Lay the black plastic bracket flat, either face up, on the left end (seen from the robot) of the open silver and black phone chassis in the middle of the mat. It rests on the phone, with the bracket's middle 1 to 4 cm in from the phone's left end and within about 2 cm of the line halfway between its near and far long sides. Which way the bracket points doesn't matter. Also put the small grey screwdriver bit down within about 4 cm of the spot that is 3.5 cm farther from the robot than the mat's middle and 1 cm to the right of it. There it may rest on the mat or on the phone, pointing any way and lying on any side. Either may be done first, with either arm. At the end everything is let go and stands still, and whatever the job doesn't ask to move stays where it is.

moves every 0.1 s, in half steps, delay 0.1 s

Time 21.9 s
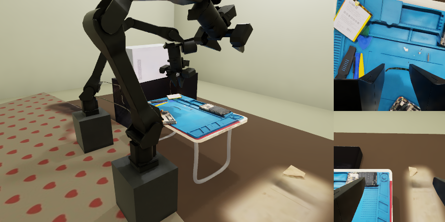C522 R557516424563561547561499421086 L518565494514597518574502432031

hold
hold
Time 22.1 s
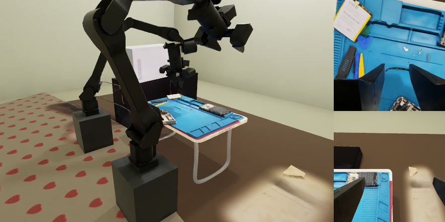C522 R557516424563561547561499421086 L518565494514597518574502432031

done
